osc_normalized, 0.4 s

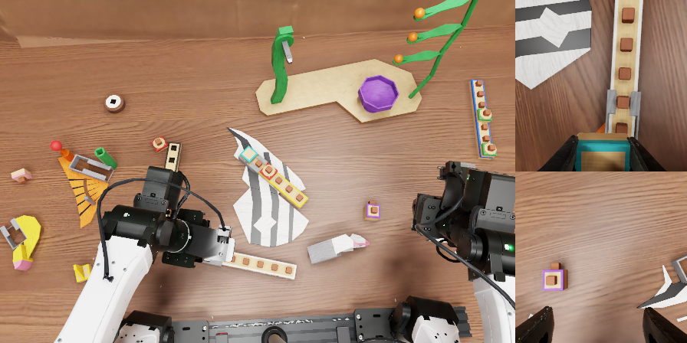R 212 -295 175, 48 -9 -87, -18 -98 0, 57. L 180 144 118, 3 -37 -93, -97 22 -12, 31. Camera 44 46 888, 34 -2 -94, -6 -100 0

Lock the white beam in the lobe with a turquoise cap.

[0.000, 0.000, 0.000, 0.000, 0.000, 0.000, -0.21, -0.008, 0.009, -0.090, 0.049, 0.091, -0.004, 1.00]
